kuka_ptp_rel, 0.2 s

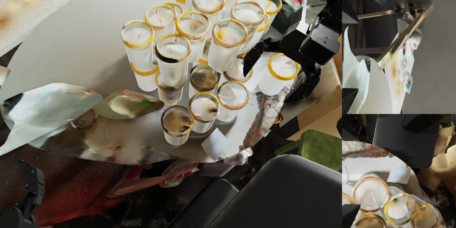R joints -35 -142 57 -137 -39 -22 54, 212 -332 150, 3 39 -92, 98 19 11, 107. L joints 7 9 15 -157 13 70 -11, 479 237 173, 95 -15 -27, -16 -99 -1, 108. Camera 159 35 686, 29 -28 -92, -70 -72 0

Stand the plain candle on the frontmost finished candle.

R: PTP_REL {A1 -1.53, A2 -1.15, A3 5.44, A4 1.39, A5 -0.80, A6 -1.76, A7 -1.76}
R: GRIP(107.1)
